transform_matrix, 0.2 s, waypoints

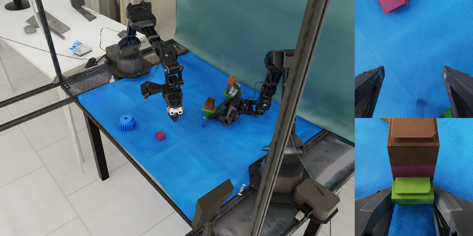R 73 -61 18, -44 79 -42, 88 48 -1, 31. L -113 -30 91, -1 0 -100, 49 87 0, 57. Camera -711 -804 891, 48 60 -64, 78 -63 0
right matrix: -0.194 0.875 -0.443 0.073 0.376 0.484 0.791 -0.061 0.906 -0.013 -0.423 0.018; gripper: 0.031
left matrix: -0.873 0.488 -0.009 -0.113 0.488 0.873 0.004 -0.030 0.010 -0.001 -1.000 0.091; gripper: 0.057

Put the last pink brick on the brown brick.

right matrix: -0.192 0.878 -0.438 0.075 0.373 0.478 0.795 -0.059 0.908 -0.011 -0.420 0.019; gripper: 0.016
left matrix: -0.921 0.388 -0.013 -0.143 0.388 0.921 -0.005 -0.028 0.010 -0.009 -1.000 0.084; gripper: 0.058
